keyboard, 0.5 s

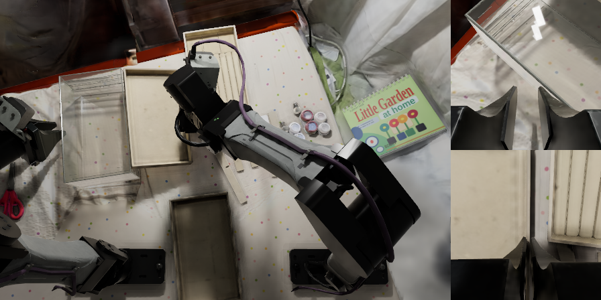R -87 728 255, -35 78 52, 93 33 14, 4. L -365 706 217, 55 46 70, 79 1 -62, 25. Camera 771, 0 97 24, 100 0 0

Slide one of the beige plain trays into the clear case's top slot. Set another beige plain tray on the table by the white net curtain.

R> a5 f6 s1 x4
